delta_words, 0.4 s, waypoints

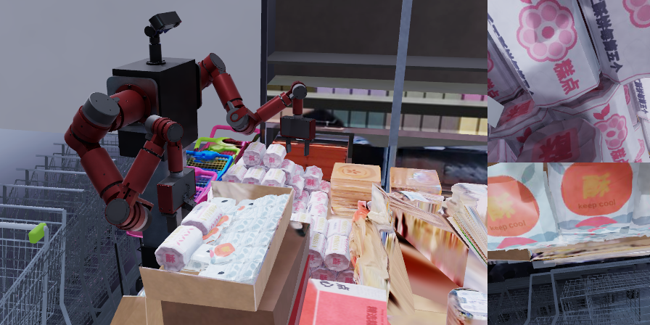R -188 693 1389, 2 100 0, -36 1 -93, 78. L 234 735 2158, 3 100 -4, 82 -4 -58, 78. Camera 954, 0 34 94, 100 0 0

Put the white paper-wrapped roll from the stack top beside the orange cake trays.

L right 44 down 3 near 76 tipnear 9 cw 30 tipright 1 close 1
